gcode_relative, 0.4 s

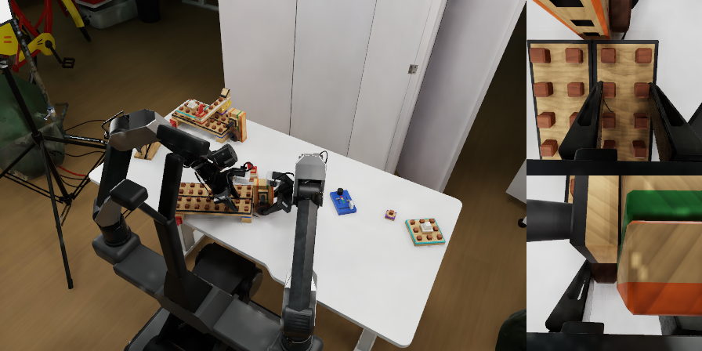R 323 -51 35, -36 68 -64, 89 46 0, 51. L 256 30 63, 24 -44 -87, -88 -47 0, 45. Camera -457 -517 1042, 61 38 -69, 53 -85 0

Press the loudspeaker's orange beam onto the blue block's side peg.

T1 G91 G1 X-4.5 Y5.9 Z1.1 A0.4 B0.4 C0.6 S10.4
T2 G91 G1 X2.0 Y-5.0 Z4.0 A-1.0 B-1.0 C-0.1 S0.0
